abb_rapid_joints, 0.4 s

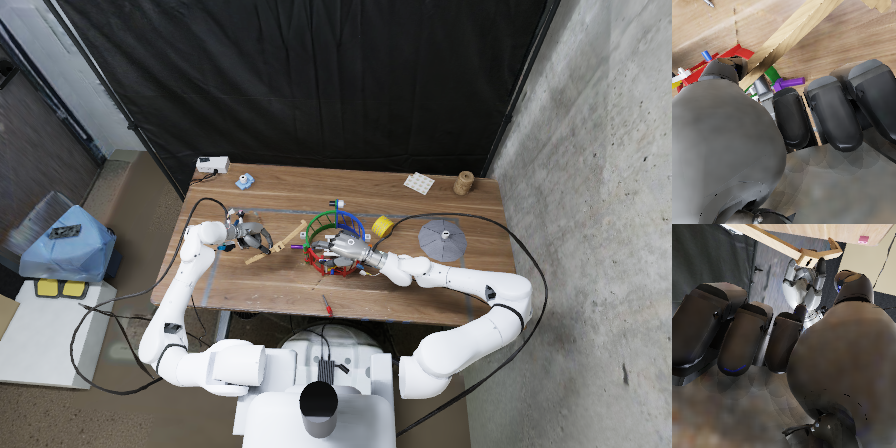R joints 32 -64 -125 -121 -20 10 -39, 411 66 280, 23 67 -71, -58 -49 -65, 43, tips -76 -137 231, -72 -189 231, -31 -138 134, -12 -143 127, 7 -146 125. L joints 51 57 -1 -113 2 20 -63, 453 247 202, -45 -51 -74, 84 5 -55, 9, tips -47 161 216, -48 179 217, -18 147 127, 0 153 117, 17 159 112. Camera -125 -11 1378, 51 2 -86, 5 -100 1
T_ROB_R: MoveAbsJ [32.4,-63.8,-124.5,-120.8,-20.1,9.9,-39.5], vmax, fine, tool0;
T_ROB_R: g_MoveTo 42.8;
T_ROB_R: Set_thumb [-76.1,-137.0,230.8];
T_ROB_R: Set_index [-72.3,-189.3,231.5];
T_ROB_R: Set_middle [-30.6,-137.6,134.4];
T_ROB_R: Set_ring [-12.2,-142.6,127.0];
T_ROB_R: Set_little [6.6,-146.0,125.4];
T_ROB_L: MoveAbsJ [51.4,57.3,-1.5,-112.7,1.9,19.7,-63.2], vmax, fine, tool0;
T_ROB_L: g_MoveTo 9.4;
T_ROB_L: Set_thumb [-47.4,160.6,216.2];
T_ROB_L: Set_index [-48.3,178.7,217.4];
T_ROB_L: Set_middle [-17.8,147.0,126.6];
T_ROB_L: Set_ring [-0.4,153.0,117.1];
T_ROB_L: Set_little [17.2,158.9,112.1];

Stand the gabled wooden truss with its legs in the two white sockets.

T_ROB_R: MoveAbsJ [32.4,-63.7,-124.4,-120.6,-19.9,10.0,-39.4], vmax, fine, tool0;
T_ROB_R: g_MoveTo 45.8;
T_ROB_R: Set_thumb [-75.9,-137.5,230.7];
T_ROB_R: Set_index [-72.0,-188.6,231.4];
T_ROB_R: Set_little [6.6,-146.2,125.3];
T_ROB_L: MoveAbsJ [47.4,58.6,3.7,-114.2,-5.0,18.5,-62.4], vmax, fine, tool0;
T_ROB_L: g_MoveTo 0.0;
T_ROB_L: Set_index [-48.2,178.6,217.4];
T_ROB_L: Set_ring [-0.4,152.9,117.3];
